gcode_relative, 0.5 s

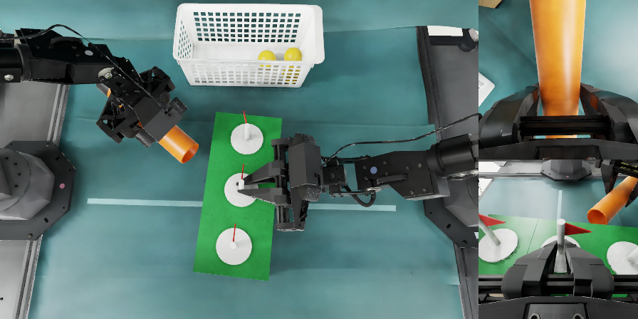R -12 5 124, -3 92 -38, 100 4 0, 7. L 136 195 65, -3 -10 -99, -76 65 -4, 46. Camera -129 4 690, 29 2 -96, 2 -100 -1

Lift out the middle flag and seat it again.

T1 G91 G1 X0.0 Y0.0 Z0.0 A0.0 B0.0 C0.0 S0.0
T2 G91 G1 X-1.1 Y0.0 Z-12.9 A0.0 B0.0 C-0.5 S0.0
